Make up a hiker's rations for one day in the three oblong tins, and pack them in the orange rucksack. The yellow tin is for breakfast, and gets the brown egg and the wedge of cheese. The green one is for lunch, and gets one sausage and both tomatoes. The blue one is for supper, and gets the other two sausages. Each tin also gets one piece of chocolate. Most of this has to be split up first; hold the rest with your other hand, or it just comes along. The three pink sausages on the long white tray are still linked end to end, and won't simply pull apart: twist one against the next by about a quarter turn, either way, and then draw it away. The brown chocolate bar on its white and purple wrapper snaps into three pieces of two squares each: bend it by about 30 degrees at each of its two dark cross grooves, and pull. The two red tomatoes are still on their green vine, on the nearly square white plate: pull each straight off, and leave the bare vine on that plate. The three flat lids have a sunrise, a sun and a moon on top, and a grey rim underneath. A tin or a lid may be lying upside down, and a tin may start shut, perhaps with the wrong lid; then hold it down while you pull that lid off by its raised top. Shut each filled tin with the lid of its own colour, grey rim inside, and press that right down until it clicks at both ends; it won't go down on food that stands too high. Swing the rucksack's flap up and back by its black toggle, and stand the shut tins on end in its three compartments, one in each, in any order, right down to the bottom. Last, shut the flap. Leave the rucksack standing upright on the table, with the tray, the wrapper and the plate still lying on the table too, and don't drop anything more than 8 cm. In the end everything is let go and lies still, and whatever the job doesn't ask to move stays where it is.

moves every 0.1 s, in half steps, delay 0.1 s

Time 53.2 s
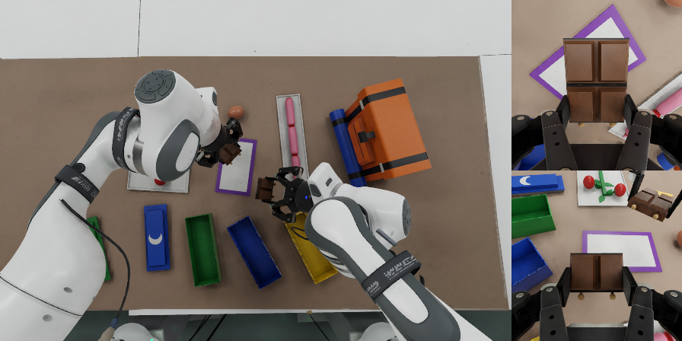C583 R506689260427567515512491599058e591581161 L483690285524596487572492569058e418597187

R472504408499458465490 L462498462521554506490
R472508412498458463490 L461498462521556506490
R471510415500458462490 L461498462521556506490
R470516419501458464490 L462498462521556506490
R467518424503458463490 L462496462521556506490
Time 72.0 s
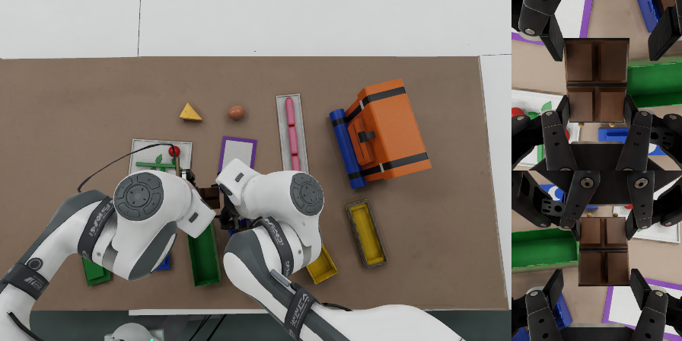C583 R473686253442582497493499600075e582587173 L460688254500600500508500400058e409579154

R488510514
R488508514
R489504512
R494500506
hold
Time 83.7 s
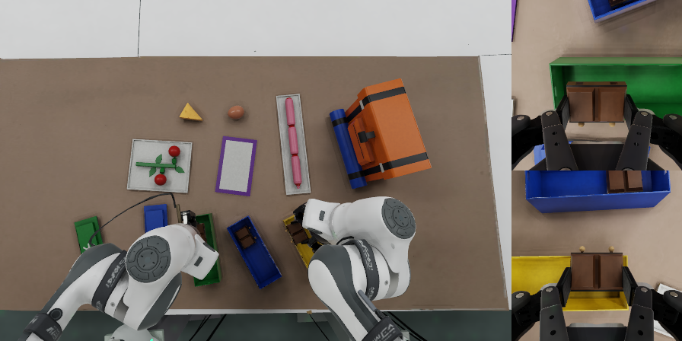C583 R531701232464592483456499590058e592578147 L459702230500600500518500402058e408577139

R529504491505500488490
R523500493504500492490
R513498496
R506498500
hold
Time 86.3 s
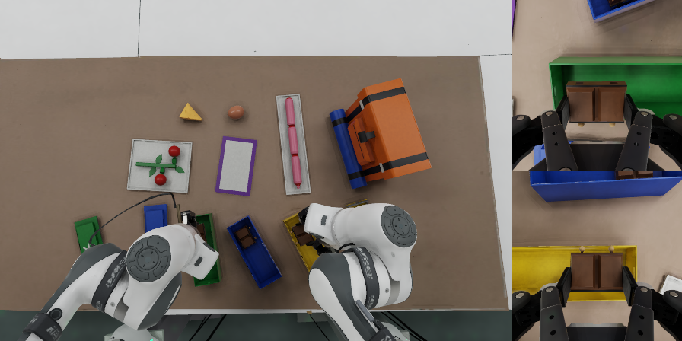C583 R535702231468594485456499590058e591578144 L459702229500600500518500402058e408577139

hold
R498506501 L500508500
R496514501498498501490 L503518501
R494524500 L503530501
R494534500 L503542501
R496542499 L503550503
R497544499 L501554502
R499536498 L500544500
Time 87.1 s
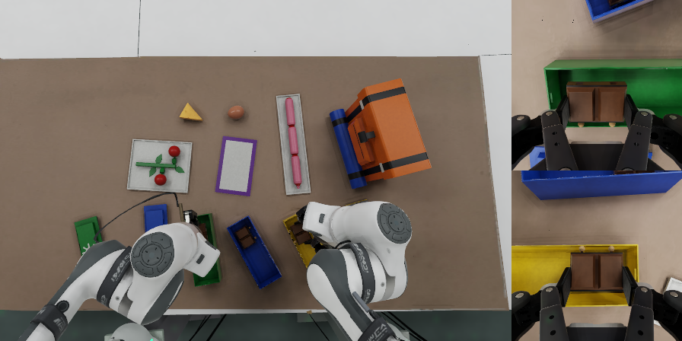C583 R534706231467593485456499590058e592578148 L459706229500600499517499401058e409578142

R501534496 L498538501
R502528493 L498532501
R502524493 L496530501504496501490
R502520493 L496528501504494501490
R504520492 L496528499504494501490
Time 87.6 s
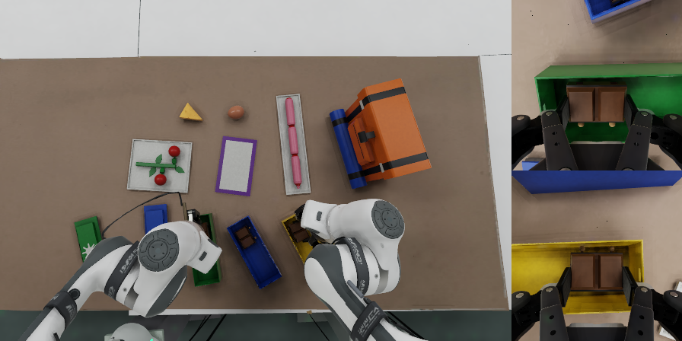C583 R533711232467593484456500590058e592579154 L460712229500600498516498401058e410578148

R504522492 L496528499
R506522492 L496528499
R506520492 L496522499
R507516489 L496516501
R507510489 L496512501
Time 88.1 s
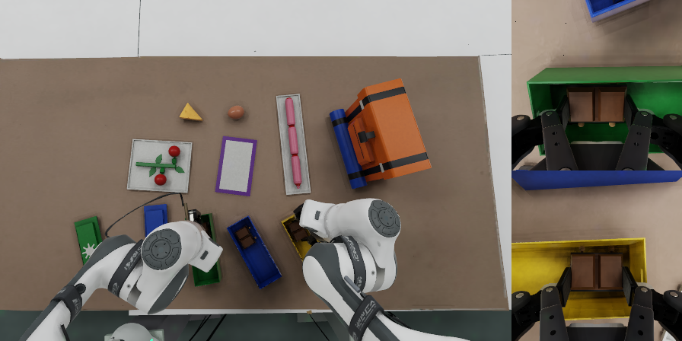C583 R533714232467593484456500590058e592579156 L460716229500600498517498401058e410579150

R507506489 L496508501
R508504491 L496506501
R508504491 L496506501
R508504491 L496506499
R506502492 L494506500
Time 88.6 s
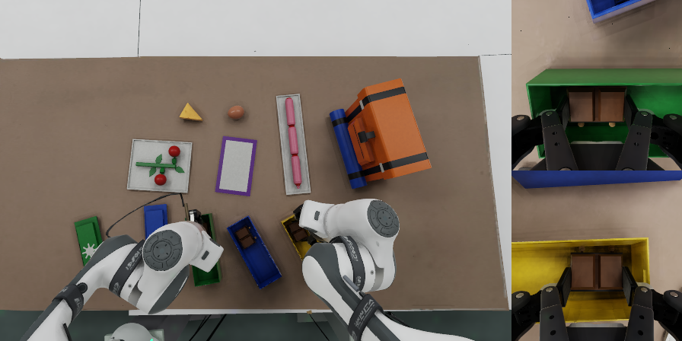C583 R533714232467593484455500589058e592579157 L460716229500600499518499402058e410579151

R504500494 L494502500
R504498499 L496500501
R504496499
R504494499
R504494499
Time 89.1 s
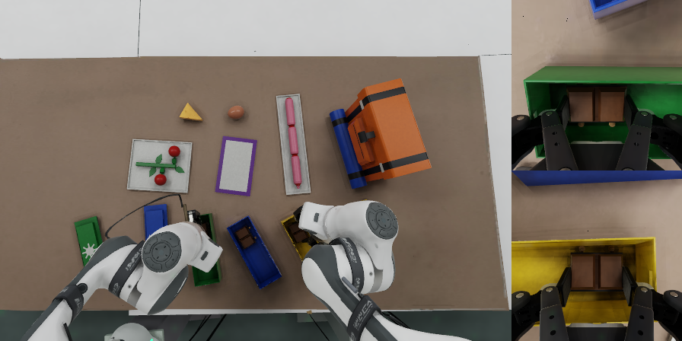C583 R533715231468593484455500589058e592579157 L459717229500600500519500402058e410579151

R504494499
R504496499
R504496499
hold
hold
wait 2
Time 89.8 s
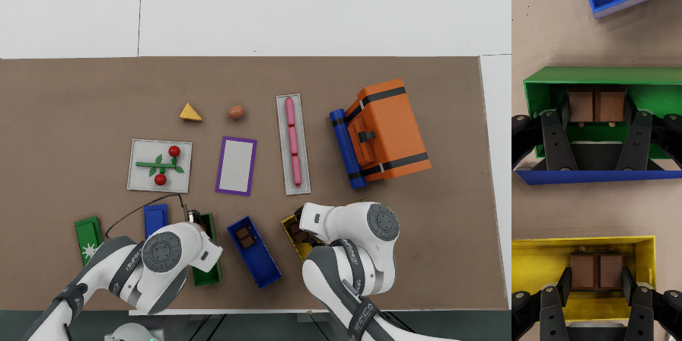C583 R534715231468594485455499589058e592579156 L459717229500600500519500402058e410579151

hold
hold
R498500501498500501514 L500498500500500500514
R498500501498500501507 L500498500500500500507
R498500501498500501507 L500498500500500500507
hold
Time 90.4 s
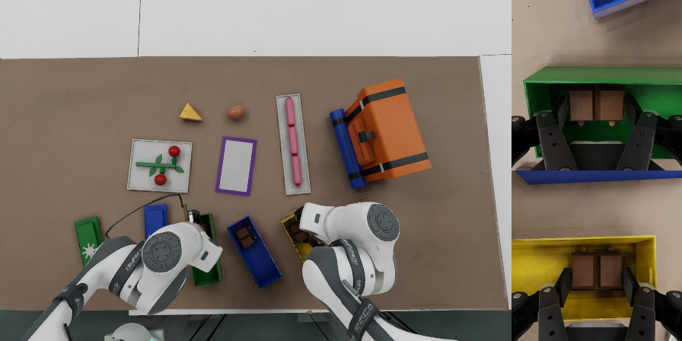C583 R534715231468594485455499589064e592579156 L459717229500600500519500402065e410579151

hold
hold
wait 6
R499498503 L500496500
R501496502 L500492500
R506482504 L499474498
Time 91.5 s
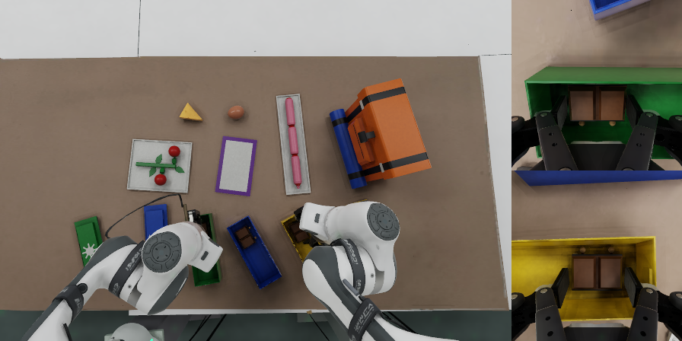C583 R534714231468593484455500589064e592579155 L459717230500600500519500402065e410579150

R510470505 L499460498
R518450509 L497436499
R524434509 L497418499
R526432508 L488410508498504494500
R525438505 L478408517497506490500
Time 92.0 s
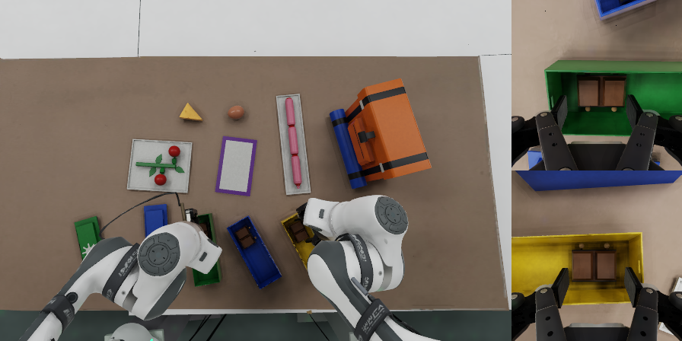C583 R535708233467593482455501589064e592579153 L458708231498600501519502402065e409578145

R519458500505498496500 L480432515496506489500
R514476498 L469450527496508487500
R511490496 L462464538495510485500
R509498495 L456472546495510485500
R509500495 L449480556495510485500
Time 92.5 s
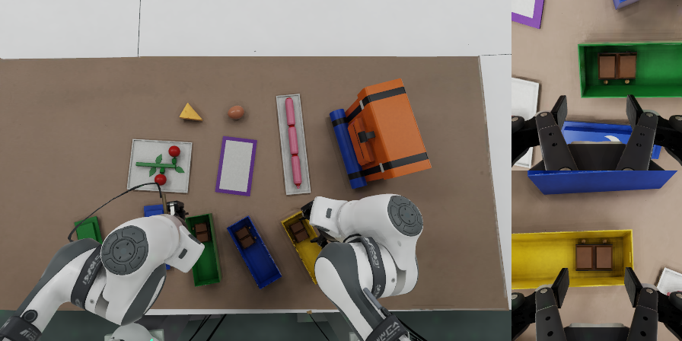C583 R537702234467593484455500589064e592578147 L452695237501600503516502401065e407577137

R509500495 L448488561494510483500
R509500495 L447496565494512483500
R507500496 L449508569494512483500
R507500496 L451518575492512482500
R507500496 L451524577492512482500
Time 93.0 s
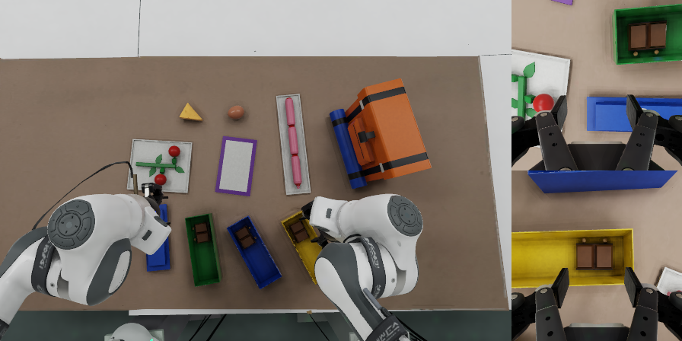C583 R537702234468593484455500589064e592578147 L439691248506600504510503401065e405577140

R504500494 L452530580492512482500
R505502496 L453534582492512482500
R501502497 L453536582494512481500
L453542582494512481500
L453546582494512481500
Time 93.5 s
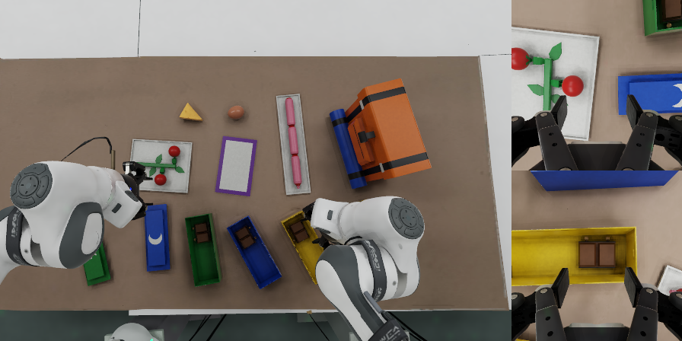C583 R538702233469594484455500589064e592578146 L426693261513599502504502400065e403578152

L453550582494512483500
L460558578496512482500
L468562571496510482500
L477562560497508484500
L483558552498508486500
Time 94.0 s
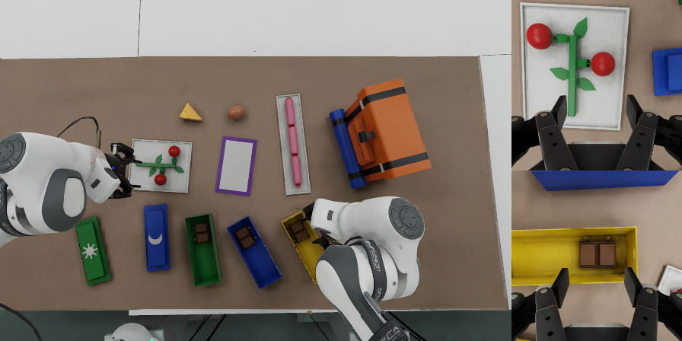C583 R538702233469594484455500589064e592578146 L416699273519598500499501400065e400582165

L493546542498506488500
L496542535498506488500
L499540530498504488500
L500540525499504490500
L499540523499504490500
